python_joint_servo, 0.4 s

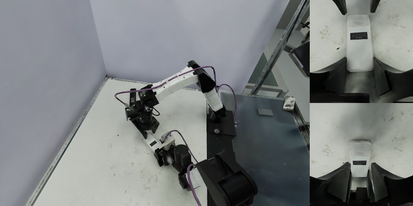R joints 28 121 100 -67 9 67, 353 -107 65, 11 -11 -99, -63 -77 2, 42. L joints -56 113 36 55 -12 -5, 281 -43 18, 69 -63 -36, -68 -74 1, 54. Camera 234 381 826, 12 -67 -73, -98 -19 1
right.servo_j([0.487, 2.118, 1.753, -1.170, 0.158, 1.176])
right.gripper.move(0.042)
left.servo_j([-0.969, 1.965, 0.626, 0.964, -0.210, -0.096])
left.gripper.move(0.054)

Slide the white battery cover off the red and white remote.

right.servo_j([0.504, 2.091, 1.672, -1.083, 0.166, 1.209])
right.gripper.move(0.041)
left.servo_j([-0.971, 1.981, 0.614, 0.890, -0.214, -0.090])
left.gripper.move(0.020)
